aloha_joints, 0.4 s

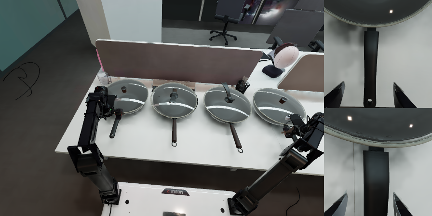R joints -48 132 124 -56 -9 -49, 388 -693 94, 37 -21 -91, 2 -97 24, 55. L joints 12 94 90 -66 4 12, 364 367 177, 33 0 -94, 0 -100 0, 60. Camera -113 72 874, 63 2 -78, 7 -100 2
[0.213, 1.633, 1.573, -1.156, 0.074, 0.211, 0.68, -0.836, 2.303, 2.158, -0.974, -0.155, -0.857, 0.63]

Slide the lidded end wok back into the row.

[0.213, 1.633, 1.573, -1.156, 0.074, 0.211, 0.68, -0.849, 2.296, 2.162, -1.006, -0.119, -0.860, 0.64]
